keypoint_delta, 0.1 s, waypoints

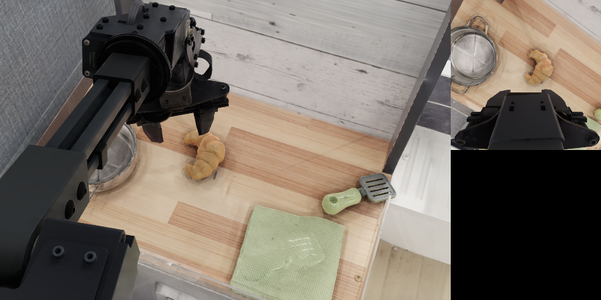R -47 478 342, 0 99 15, 98 -3 20, 34. Camera 590, 0 84 55, 100 0 0

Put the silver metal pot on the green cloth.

R447533545503501484494504484
